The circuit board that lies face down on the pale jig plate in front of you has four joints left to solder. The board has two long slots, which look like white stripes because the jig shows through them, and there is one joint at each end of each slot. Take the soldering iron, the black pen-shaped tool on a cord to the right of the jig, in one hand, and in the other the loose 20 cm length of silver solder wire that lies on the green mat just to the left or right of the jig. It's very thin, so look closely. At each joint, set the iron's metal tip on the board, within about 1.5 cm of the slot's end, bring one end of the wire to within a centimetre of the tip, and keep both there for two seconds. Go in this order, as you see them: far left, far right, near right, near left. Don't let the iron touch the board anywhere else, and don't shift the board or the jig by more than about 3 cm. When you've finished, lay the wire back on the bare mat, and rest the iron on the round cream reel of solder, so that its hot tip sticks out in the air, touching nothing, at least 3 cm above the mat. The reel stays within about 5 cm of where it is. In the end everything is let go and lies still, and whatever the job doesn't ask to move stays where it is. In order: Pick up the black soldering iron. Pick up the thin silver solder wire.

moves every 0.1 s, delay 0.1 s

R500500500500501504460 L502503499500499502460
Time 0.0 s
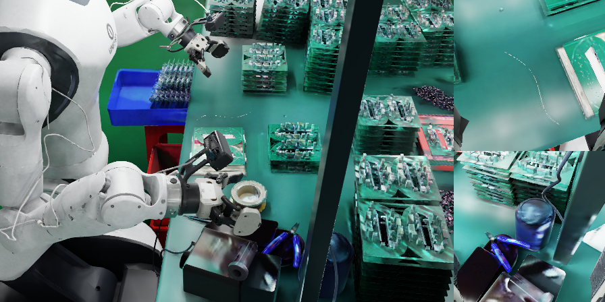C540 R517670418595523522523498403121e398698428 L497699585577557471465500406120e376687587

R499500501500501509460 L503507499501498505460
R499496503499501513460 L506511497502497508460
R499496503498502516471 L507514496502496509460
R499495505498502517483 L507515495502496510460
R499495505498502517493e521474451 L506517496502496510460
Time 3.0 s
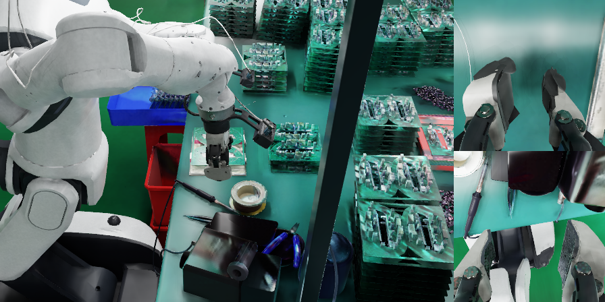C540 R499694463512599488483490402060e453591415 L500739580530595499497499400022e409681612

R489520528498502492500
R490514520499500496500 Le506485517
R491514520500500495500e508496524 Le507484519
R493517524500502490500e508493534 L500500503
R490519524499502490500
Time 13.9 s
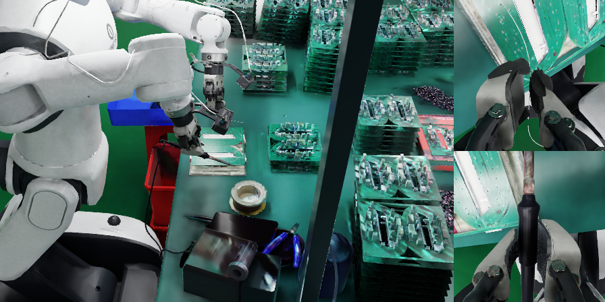C540 R481722513527596503477510403017e471615445 L490725559500587452468454417001e421663626

R507496514504491503490 L499503492497502502499
R506496520507488505490 L502500499
R506496523508487506490e498492505
R506497522507487506490e498490510 Le504490505
R509497521506486505490 Le505488506
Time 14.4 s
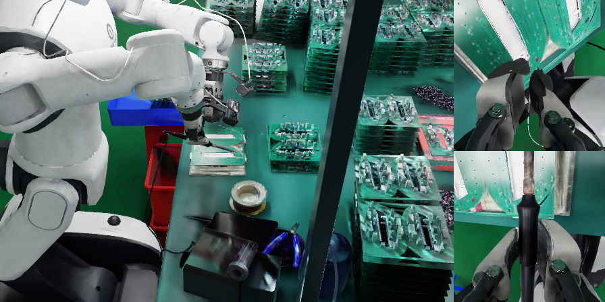C540 R482720524514597521498521402017e471613445 L487727552494583445466446423001e425663625

R509499522507487506490 L501499503
R507502521507488506490
R505505519506489505490
R504505514504492503490
R503506511503494502490 Le504490504
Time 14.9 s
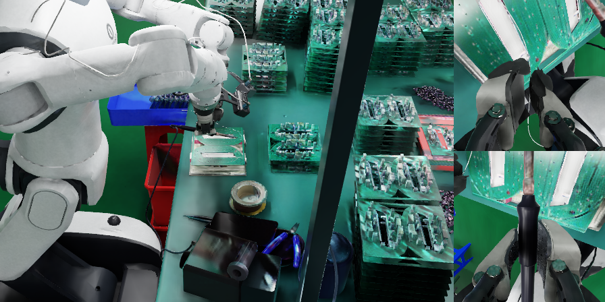C540 R485720534499594534517533407017e471614450 L488727553494583445466446423001e426661626

R502506509503495502490 Le504490504
R502506508502496502490
R501505506502497502490
R501504506502497502490
R501504505
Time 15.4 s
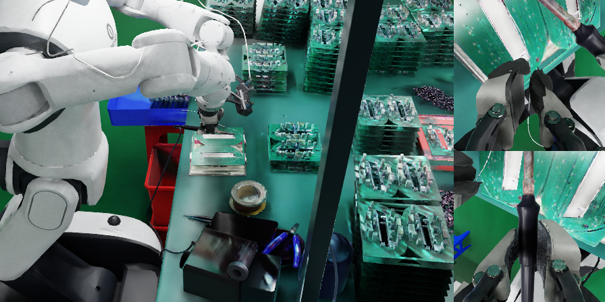C540 R485722539492592538524538411017e472618453 L488726553494583445466447423001e426659627

R501504505501498501490
R500504505502497501490 Le503493503
R501503503 Le504492503
R501501502
hold
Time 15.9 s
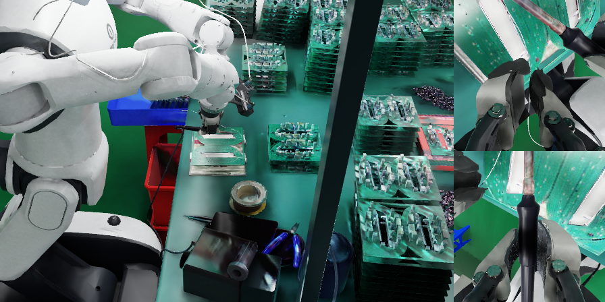C540 R486723540490591539526541412017e472620455 L488726553494583445466446422001e427657628

hold
hold
hold
hold
hold
